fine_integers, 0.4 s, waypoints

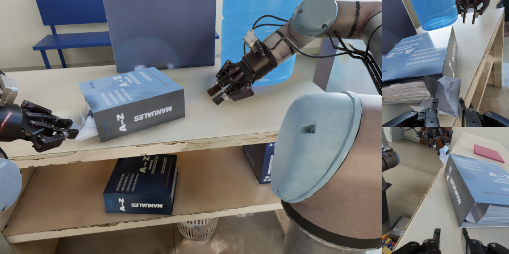R 545 -147 444, -2 80 -60, 95 20 23, 32. L 446 213 440, 55 -61 -56, -83 -48 -29, 31. Camera -89 -10 774, 83 -9 -55, -12 -99 -3
54510,-14684,44413,-14118,-19463,-9566,3179,44579,21291,44029,21433,-14681,13329,3070

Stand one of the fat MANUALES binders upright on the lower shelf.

57884,-10941,44759,-15034,-15746,-9585,3143,45741,19216,44677,21585,-9806,13479,3082
